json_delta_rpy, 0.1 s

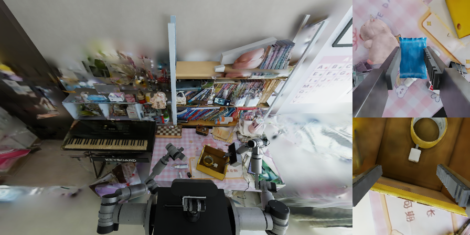R 426 -307 148, 8 35 -93, 99 -12 3, 66. L 465 39 144, 30 -28 -91, -68 -73 0, 25. Camera -112 44 1203, 70 4 -72, 4 -100 -2

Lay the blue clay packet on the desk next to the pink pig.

{"right": {"grip": 0.72}, "left": {"position": {"x": 10.1, "y": -8.6, "z": 7.6}, "rotation": {"roll": 0.4, "pitch": 0.5, "yaw": -0.8}, "grip": 0.16}}
